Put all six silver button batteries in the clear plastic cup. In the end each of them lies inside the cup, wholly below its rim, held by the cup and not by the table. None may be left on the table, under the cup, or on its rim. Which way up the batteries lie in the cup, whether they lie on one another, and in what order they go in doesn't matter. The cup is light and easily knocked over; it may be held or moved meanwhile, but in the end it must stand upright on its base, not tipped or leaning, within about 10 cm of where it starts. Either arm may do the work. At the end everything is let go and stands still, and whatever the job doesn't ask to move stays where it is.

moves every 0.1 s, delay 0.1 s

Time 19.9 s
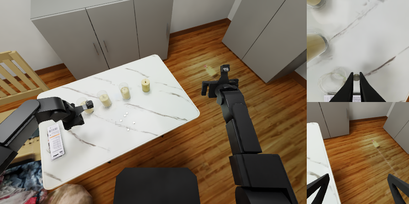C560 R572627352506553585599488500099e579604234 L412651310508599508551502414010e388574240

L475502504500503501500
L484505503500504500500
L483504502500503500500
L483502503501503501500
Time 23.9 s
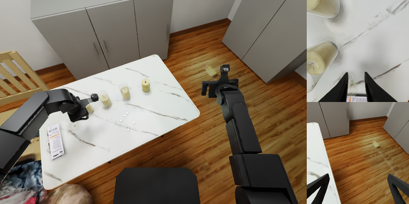C560 R572627352506553585599488500099e579604234 L421651317502600506559504419026e395580246

L543507498499493497500
L543509497499493497500
L540510496498492499500
L539511496498493499500
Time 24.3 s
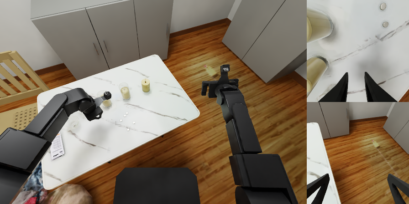C560 R572627352506553585599488500099e579604234 L435653319501600505568503427026e404587247

L540513496498493498500
L536516495497493499500
L533517494497494499500e521511504
L523514493497496499500e512505504
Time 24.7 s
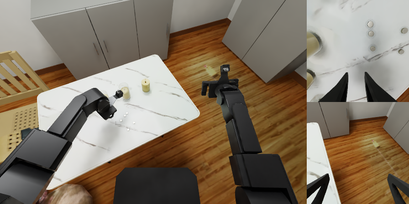C560 R572627352506553585599488500099e579604234 L449657320501600504576502434026e413593249

L515513494497497500500
L513512498498496500500
L516511499499497499500
L515508500499498499500
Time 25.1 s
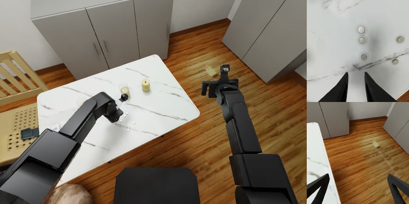C560 R572627352506553585599488500099e579604234 L452662318500600501578501438026e416594250

L510506500
L509504501499498499500
L507505501
L507506501500498500500e502499506
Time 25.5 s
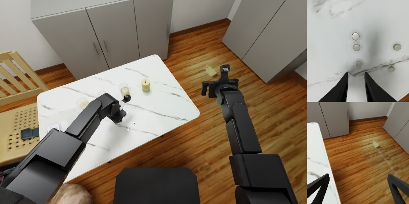C560 R572627352506553585599488500099e579604234 L455664318500600500580500440026e419595251

L506507500e502498506
L504505499499500500500
L501503500
hold
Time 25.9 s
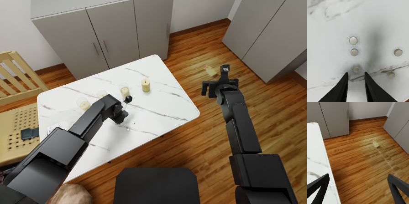C560 R572627352506553585599488500099e579604234 L456667318499600500581501441026e420595252

L503499501
L504499500
L504499500
L504499500
L504499500
L504499500
L504499500
L504499500
L503499500
hold
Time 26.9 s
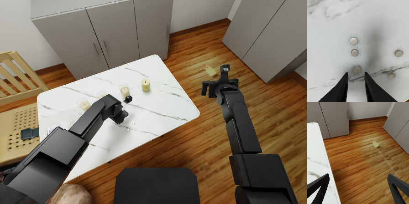C560 R572627352506553584599488500099e579604234 L456667318499600500581500441026e420595252

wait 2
L501502500
L502503500
L502505500
L501507500
L499507500
